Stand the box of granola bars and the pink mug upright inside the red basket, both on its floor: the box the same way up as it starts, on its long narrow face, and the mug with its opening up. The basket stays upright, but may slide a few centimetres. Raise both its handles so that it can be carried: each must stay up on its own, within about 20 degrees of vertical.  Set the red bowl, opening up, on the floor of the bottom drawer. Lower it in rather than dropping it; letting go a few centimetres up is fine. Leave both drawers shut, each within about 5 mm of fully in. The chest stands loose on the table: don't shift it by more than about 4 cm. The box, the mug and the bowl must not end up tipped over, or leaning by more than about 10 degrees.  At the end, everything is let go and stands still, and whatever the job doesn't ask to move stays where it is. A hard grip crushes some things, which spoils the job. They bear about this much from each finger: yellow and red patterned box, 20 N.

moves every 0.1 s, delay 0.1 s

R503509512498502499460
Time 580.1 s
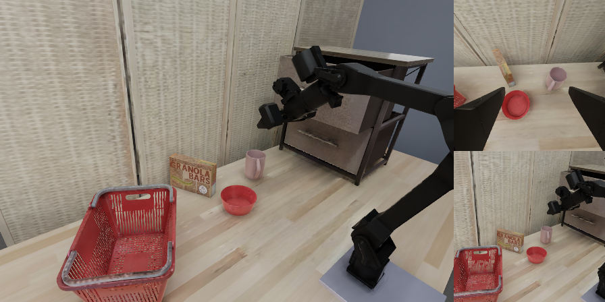C527 R535561424453566558578501562087

R505518525496504497460
R509530539493506495474
R510535547492506495500
R511538552492507495508
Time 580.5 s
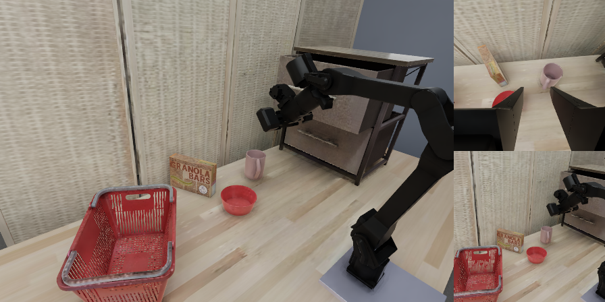C527 R537570435460573555582502557042

R511538553492507494500
R510539552491507493500
R510539551490506493500
R507536544491505494500
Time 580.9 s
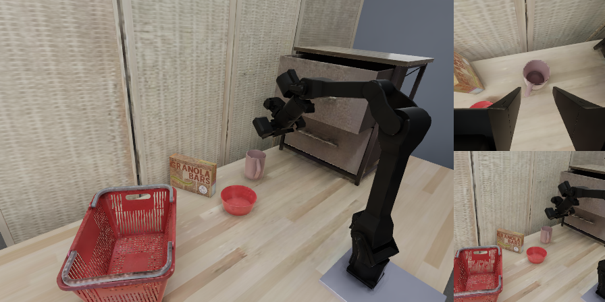C527 R542586456471582549587502549043

R504532538492504495500
R501525525495503497500
R500518515497501498500
R500509506
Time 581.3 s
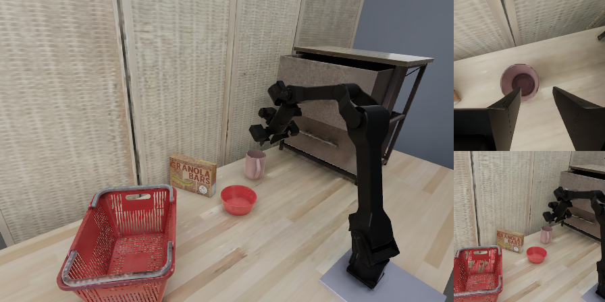C527 R543598468479589541590501545043

R500502503
hold
hold
R499510504500500500487
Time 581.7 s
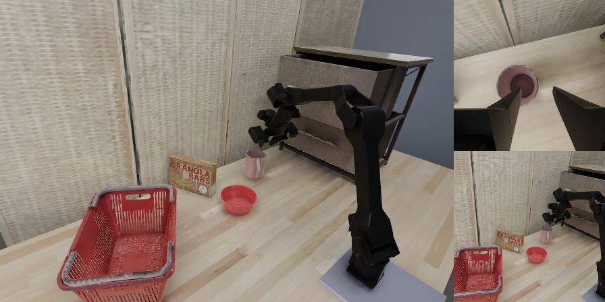C527 R543600469479589540590501545043

R498520507500501500487
R497529508
R497529509500501500506
R498523508
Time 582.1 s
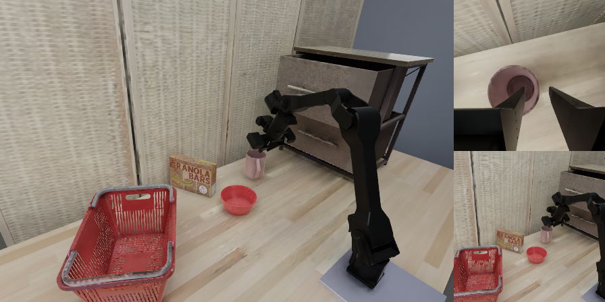C527 R542608472480589541590500544030

R498518505
R499509503
R499503501
hold
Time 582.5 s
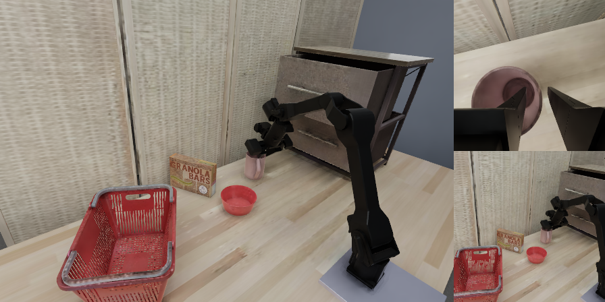C527 R542614473480589541590500544029

hold
hold
R501499500500500500471
R500500500500500500471
R500500500500500500485
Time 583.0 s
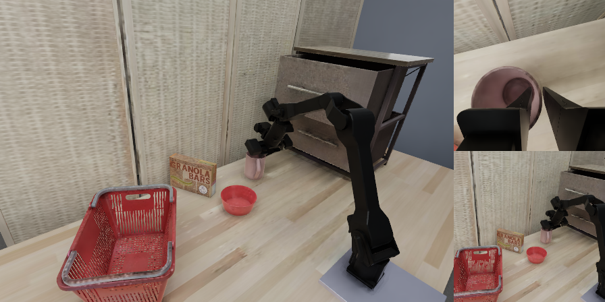C527 R542614473480589541590500544011

R500500500500500500494
R500500500500500500494
R500500500500500500494
R495486496
R491471493
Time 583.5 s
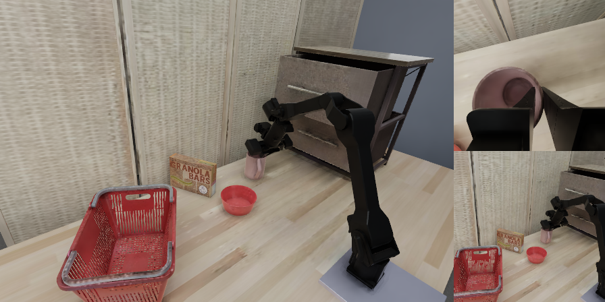C527 R542613473480589540590500544006

R491469493
R493475494
R497488497
R499495499
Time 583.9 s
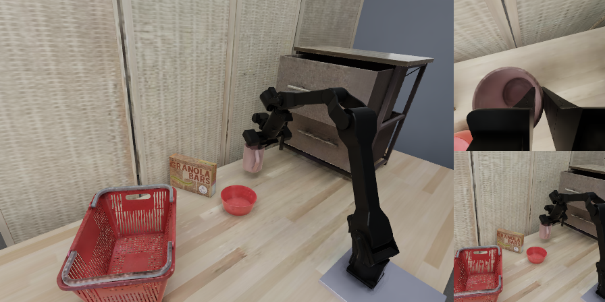C527 R539603471480589541590500544006

hold
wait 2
R491495487500495500494
R482489473500491501494
R471483457500485501494
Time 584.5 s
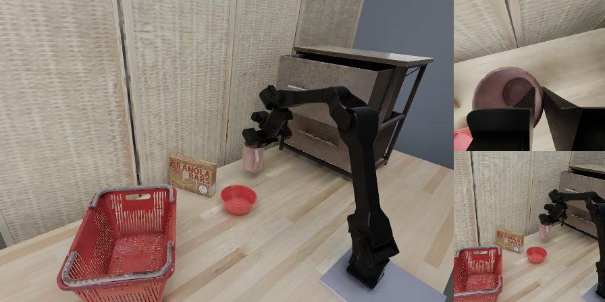C527 R537601468479589540589500546006

R465479448500482501494
R463478444500481501494
R463477443500481501494
R462477443500481501494
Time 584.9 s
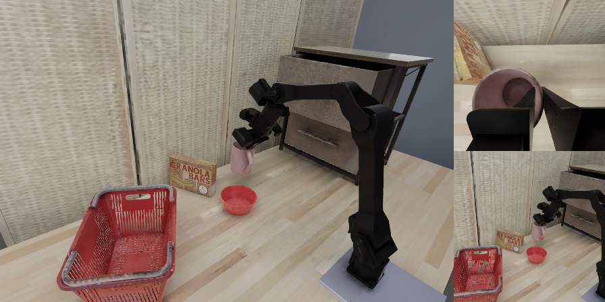C527 R523593448468589534575501567006

R463478444500481502495
R462478444500481502494
R463478444500481502494
R462479443500481503494
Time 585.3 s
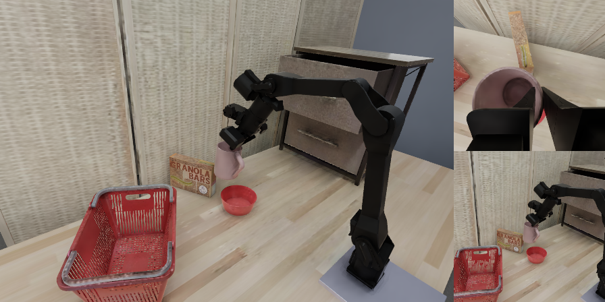C527 R507584426458588524555503584006

R462479442500481504494
R461482442500481504494
R461483443501481504495
R460487442501481504494
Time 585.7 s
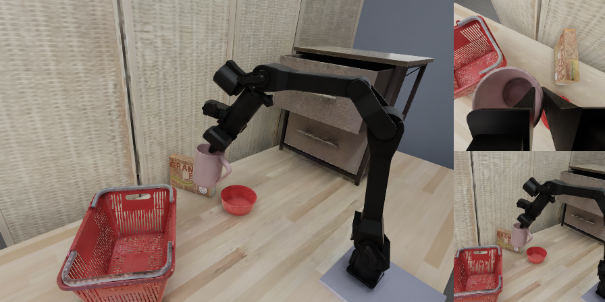C527 R492576403449585512530505595006

R460490442501481504494
R459495442502481504495
R457498443503481504495
R455503445503481503494
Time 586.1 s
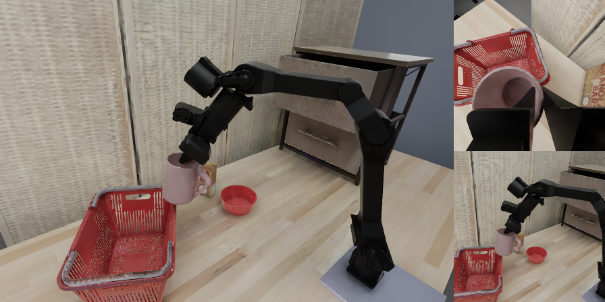C527 R475573380443582499504504600006

R454507447504481503494
R458509454504482503495
R462510459504484502494
R473507471503488501494
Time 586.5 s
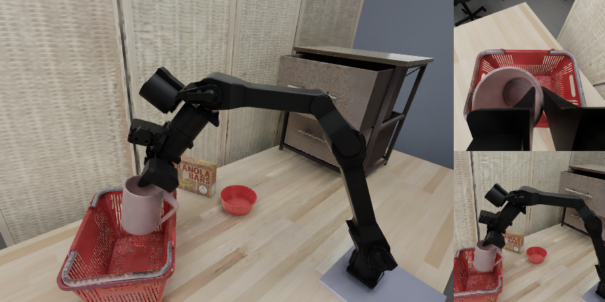C527 R457576359441580488478498598006

R482505479502492501495
R492502491500496500494
R497501498
hold
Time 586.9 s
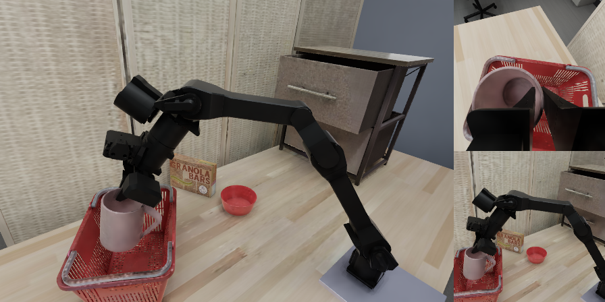C527 R451578352442580484469496595006

hold
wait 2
R495513497500500499495
R490528494501500497495
R487542491501499495495
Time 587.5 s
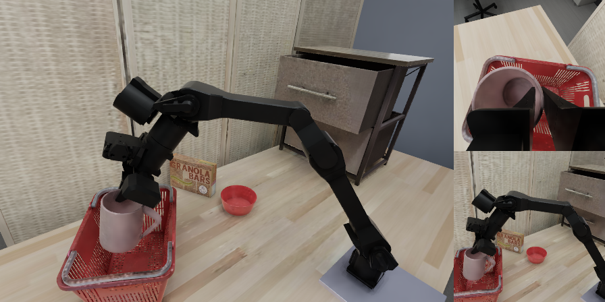C527 R449581352443581484468497595006

R487549490500499493495
R490549489500499492495
R492548489500499492495
R494538492500499494495
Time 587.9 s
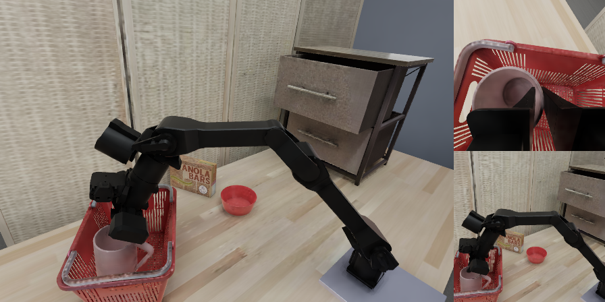C527 R445600348452586484467499594006

R495529495500499496495
R497520498500500497495
R499515500
R500509500
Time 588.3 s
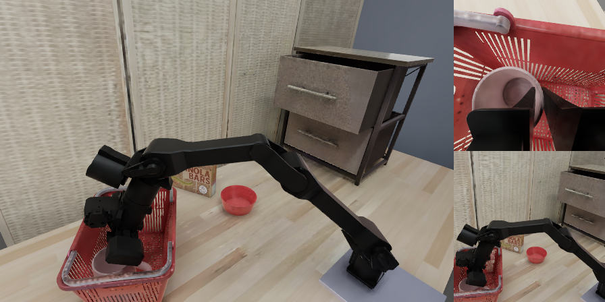C527 R444611346457589483466501594006

R500503500
hold
hold
hold
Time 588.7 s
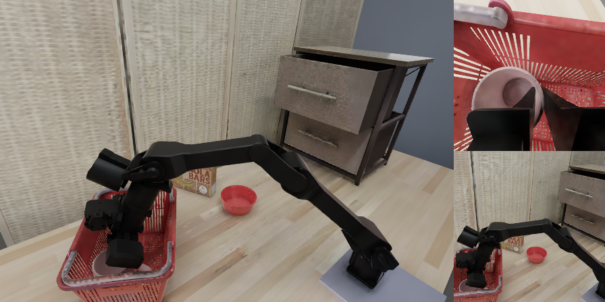C527 R444613346457589483466501594006

R500500500500500499540
R500499500500500499540
R501484501500500502540
R502471501500500504528
R506461507500503504509
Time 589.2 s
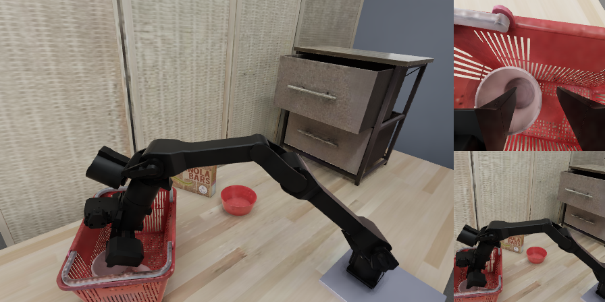C527 R444611346457589483466501594054

R509456512500505503505
R518463533500513501500
R525469551499519499500
R528480562499522498500
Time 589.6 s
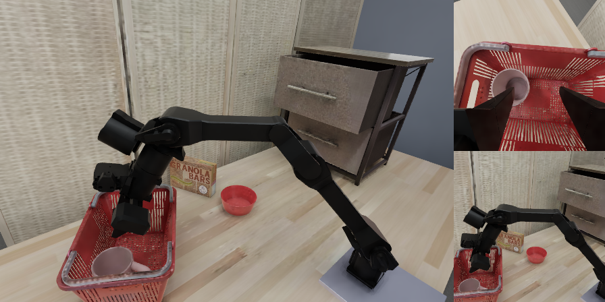C527 R449593354451587488477500597062

R529486564500521497500
R529491564500520498500
R529494564500518499500
R529496565500516500500
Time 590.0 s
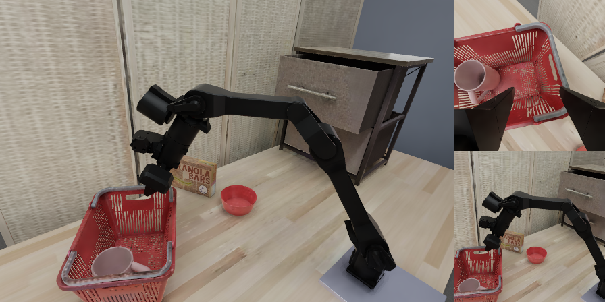C527 R461588380453588503506500600062

R529496566501515500500
R528498565501513500500
R527500565500512499500
R526502565499510499500
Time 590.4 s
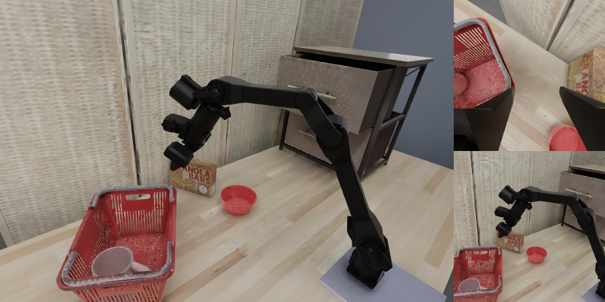C527 R472586407454588513527500596062

R525504566500508499500
R519512558499506498500
R514516550499505498500
R505518532499503499500
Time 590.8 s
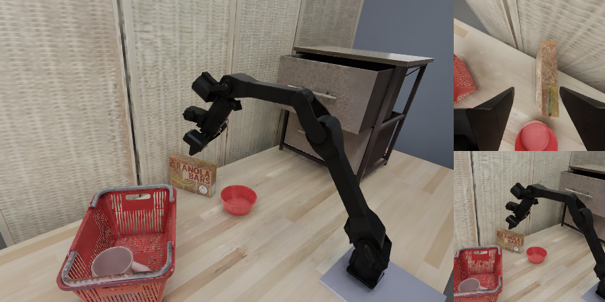C527 R481589432457589517538500593062

R500518518
R499511507
R500503502
hold
